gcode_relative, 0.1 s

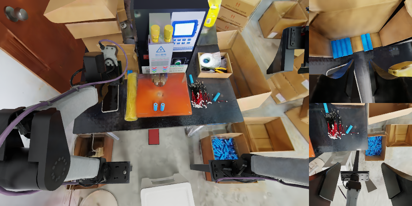R 271 -316 313, 47 0 -88, 0 -100 0, 87. L 413 222 82, 79 -21 -58, -19 -98 10, 31. Camera 28 70 642, 40 -1 -92, -2 -100 1

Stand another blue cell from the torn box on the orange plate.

T2 G91 G1 X3.9 Y-1.2 Z-10.6 A-0.8 B-0.3 C0.5 S30.9
